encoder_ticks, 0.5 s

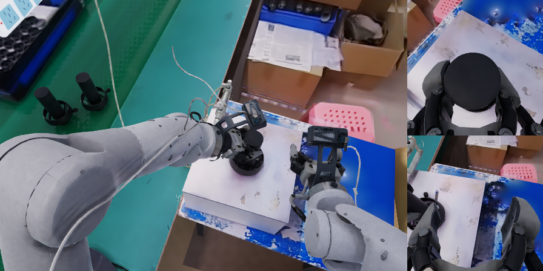R joints 72 -72 -57 -127 83 33 -17, 485 -98 315, 89 15 -43, 17 -98 1, 85. L joints 123 84 -102 -108 -45 -24 22, 496 29 250, 47 -69 -55, -82 -57 0, 52. Camera 116 56 911, 48 15 -87, 30 -95 0
2868,1233,1398,600,2995,2420,1853,85,3448,3005,884,821,1541,1773,2299,52

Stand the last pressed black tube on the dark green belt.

2868,1233,1398,600,2995,2420,1853,86,3266,2989,889,744,1383,1788,2172,12
